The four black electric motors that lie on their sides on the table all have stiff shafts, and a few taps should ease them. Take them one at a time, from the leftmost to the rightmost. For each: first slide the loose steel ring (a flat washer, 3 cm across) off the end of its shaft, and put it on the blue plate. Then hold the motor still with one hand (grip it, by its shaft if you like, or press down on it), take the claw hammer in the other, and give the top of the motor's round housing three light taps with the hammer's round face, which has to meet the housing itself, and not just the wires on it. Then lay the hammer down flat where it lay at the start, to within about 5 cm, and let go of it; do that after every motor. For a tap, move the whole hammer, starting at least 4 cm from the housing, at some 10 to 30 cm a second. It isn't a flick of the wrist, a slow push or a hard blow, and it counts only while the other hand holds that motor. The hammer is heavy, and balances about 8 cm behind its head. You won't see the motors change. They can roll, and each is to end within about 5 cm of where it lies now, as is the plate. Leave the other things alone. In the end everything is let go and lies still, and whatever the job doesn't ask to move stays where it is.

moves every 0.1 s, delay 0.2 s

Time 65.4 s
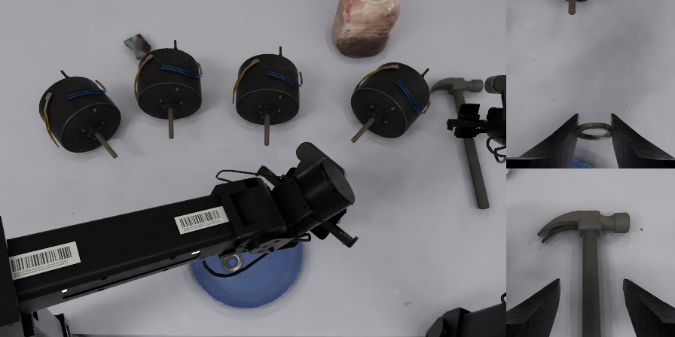C565 R604662355503569573600499497054 L525654305540581544573500432031

L447528462477499521490
L462527472485499514490
L473526480492499509490
L485521487497499503490
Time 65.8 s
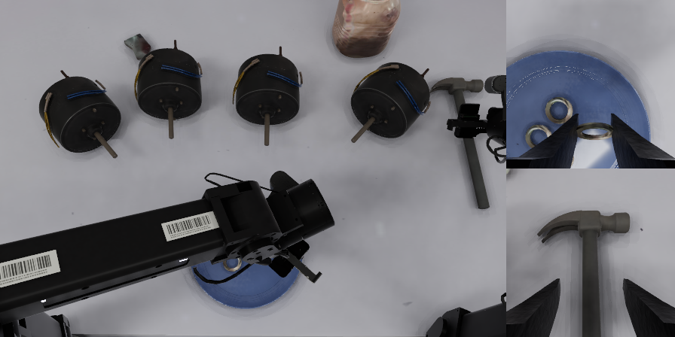C565 R604662355503568573600499497054 L507663289516597517574500432031

L491518491
L497508495
L499501498
L500497499
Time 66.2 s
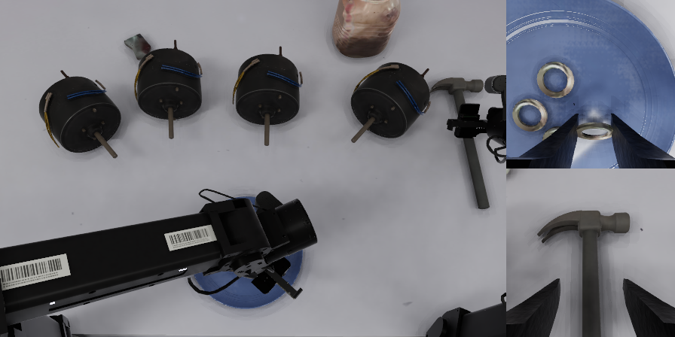C565 R604662355503568573600499497054 L501672284511599512574500433031

L498498499
L498498499
L498498499
L498498499
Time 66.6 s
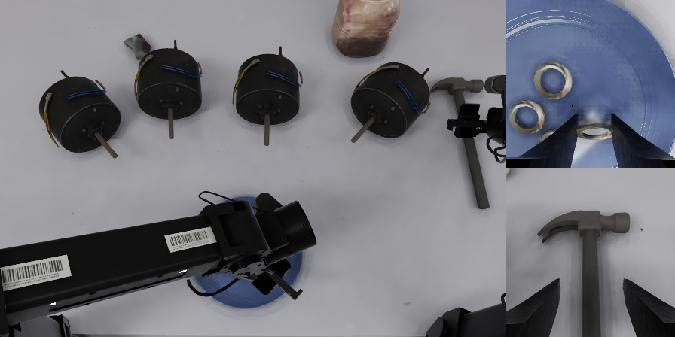C565 R604662355503568573600499497054 L501672284512599512574500433031

L498499499
hold
hold
hold
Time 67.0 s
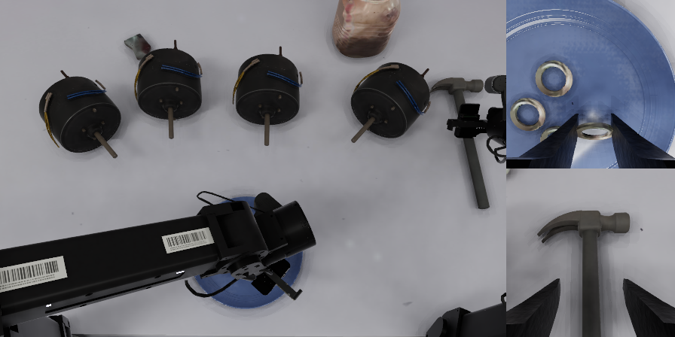C565 R604662355503568573600499497054 L501671284512599512574499433031

hold
L500500500500500500514
L500499500500500500513
L500491501500500500510
L500483501
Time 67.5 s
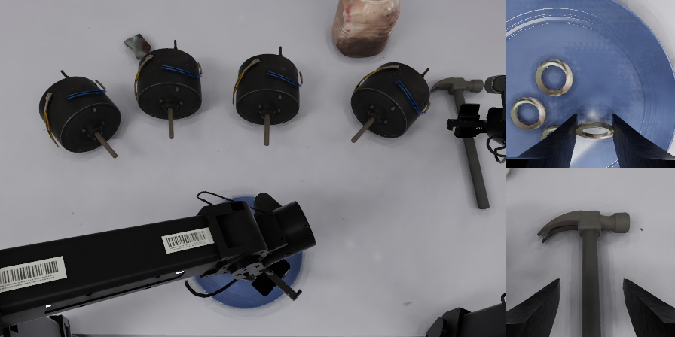C565 R604662355503568573600499497054 L500671284511599512574499433037

L509475511503500497500
L516473520506499494500
L530479538511499488500
L540487550515499485500
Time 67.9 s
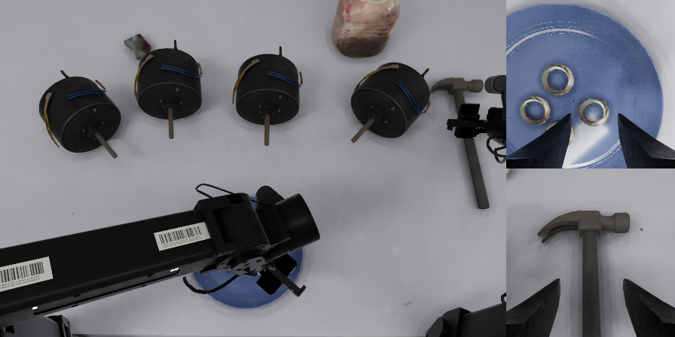C565 R604662355503568573600499497054 L503664286514598514575499434043

L548491558517500482500
L551489560518500480500
L552487561519500479500
L552486561519500479500
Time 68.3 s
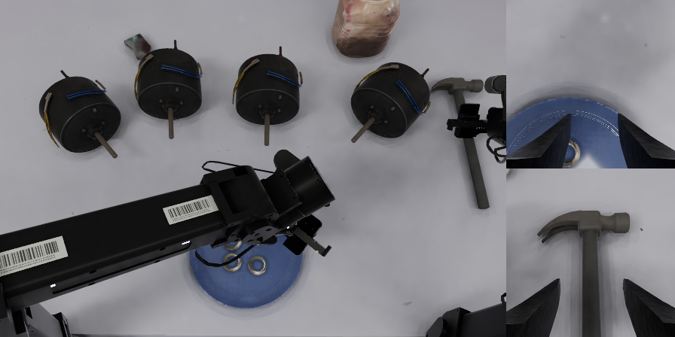C565 R604662355503568573600499497054 L516660303531590531576496435043

L550486557518500480500
L548486555517500481500
L536488541514500486500
L525491529510500490500
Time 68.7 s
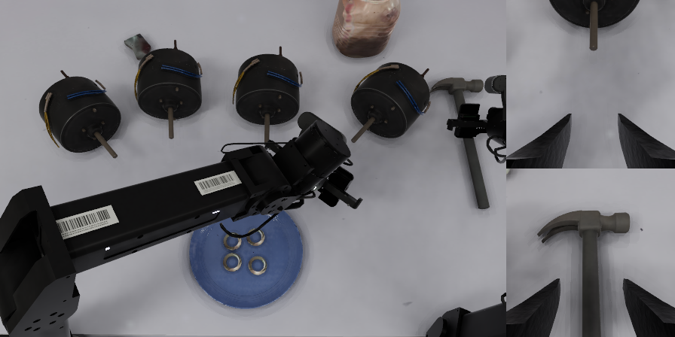C565 R604662355503568573600499497054 L533656325550572549575493434043

L513494515506500495500
L507497507503500498500
L503499504
L502501503
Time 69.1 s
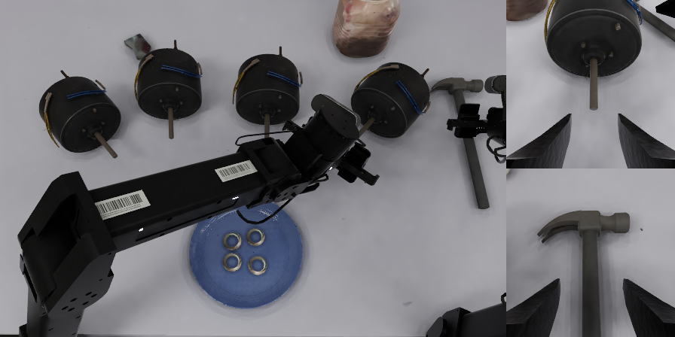C565 R604662355503568573600499497054 L541654334556561556574492434043

L501502502
L501502502
L501501502
hold
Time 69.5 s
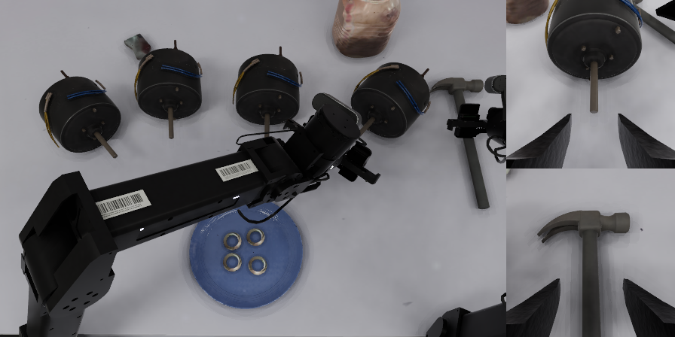C565 R604662355503568573600499497054 L541654335556560556575492434043

hold
hold
hold
hold
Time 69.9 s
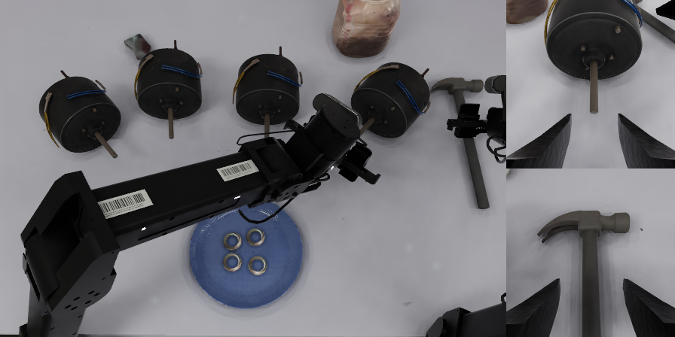C565 R604662355503568573600499497054 L541654335556560557574493434043

hold
R500506503500500500495 L504504504500500499493
R500512505500500500495 L508507508500500499493
R499522507500499500488 L512513513500500500490
R499527508499499501491 L515515515499501500494
R499524508499499501489 L514514513499501500493
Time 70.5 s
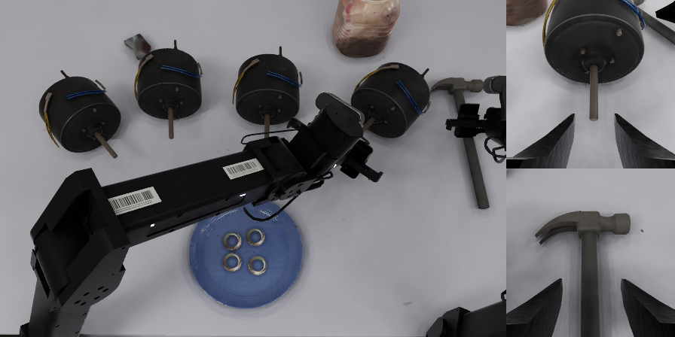C565 R604665356503568573600499497048 L543656337557559557575493434035

R499519507500499500494 L511512510
R499511504501499500467 L506507504500501500470
R499506502500499500470 L502504500499501500472
R499502501500500500482 L501501500499500500485
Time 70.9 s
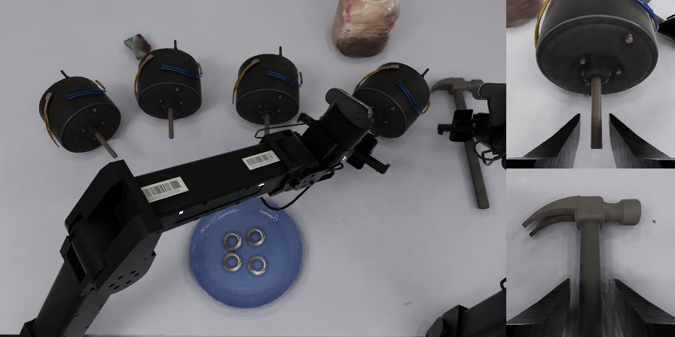C565 R604673359502569573600499498030 L548660342557559557575493434021

R500502500500500500487 L500501500499500500493
R501492501500500500487 L500501500500500500493
R502483502500500500487 L500501500500500500493
R505458503
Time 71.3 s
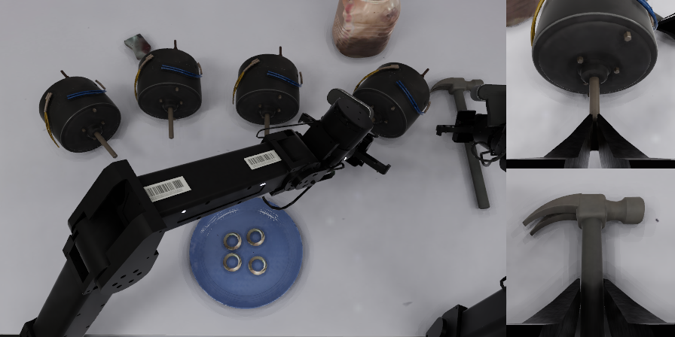C565 R604673359501568573600500498020 L548661342557560557574492433008

R508433506
R503412508505499504490
R495404507507498510490
R475418497506497523490
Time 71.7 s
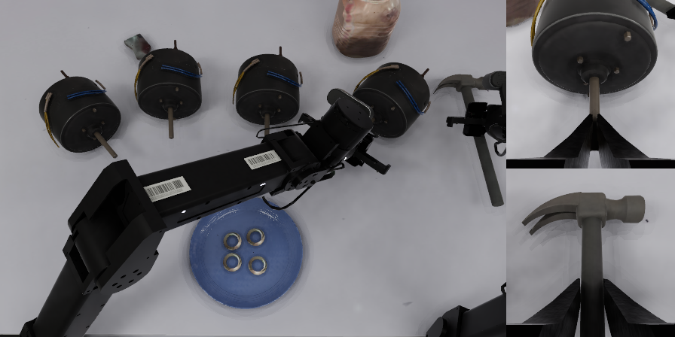C565 R605662357500574567600502497020 L548661342557560557574492433008

R461432488504496533490
R453448485502496539490
R453454485503496540490
R453461486504496539490
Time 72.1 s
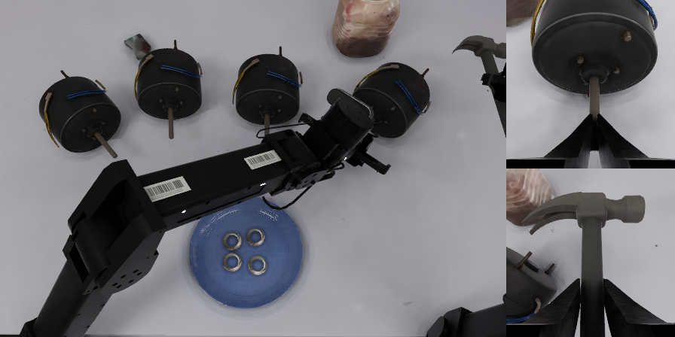C565 R599638355481571567596529496020 L548661342557560557574492433008

R453464486505496539490
R452466485506495540490
R452466484506495541490
R452464484507495541490
